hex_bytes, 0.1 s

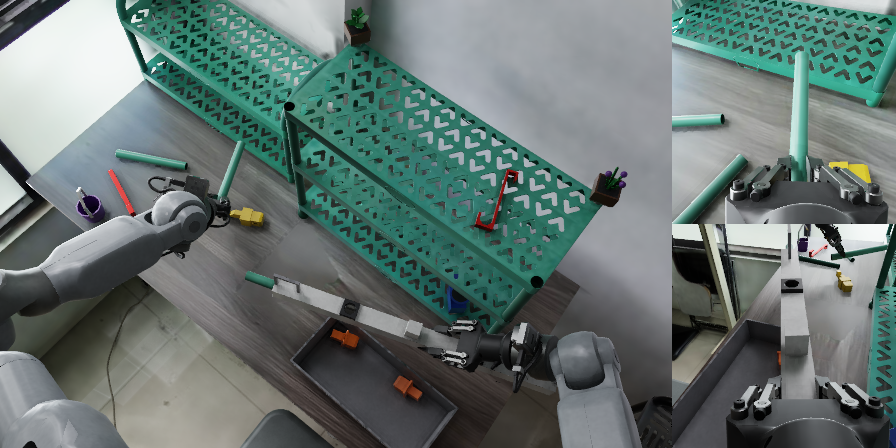R 172 1163 309, -75 61 26, 34 1 94, 34. L -259 1227 652, 7 79 60, 97 9 -23, 18. Camera 1320, 0 90 43, 100 0 0

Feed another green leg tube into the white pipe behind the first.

800800800800800800FFF7C07EB79A7868168CBFFF
